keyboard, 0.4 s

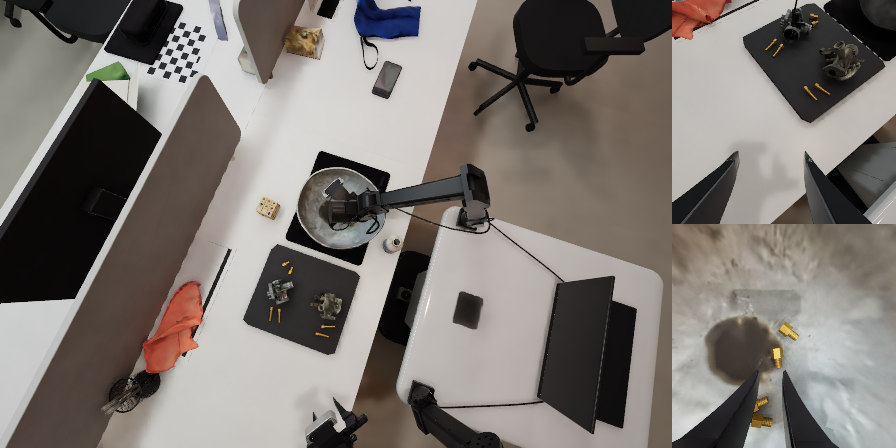R 34 913 252, -24 90 35, 73 -7 68, 23. L -20 798 -328, -38 74 55, 82 0 57, 59. Camera 967, 1 98 20, 100 -1 0

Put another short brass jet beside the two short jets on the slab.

R> f1 x1
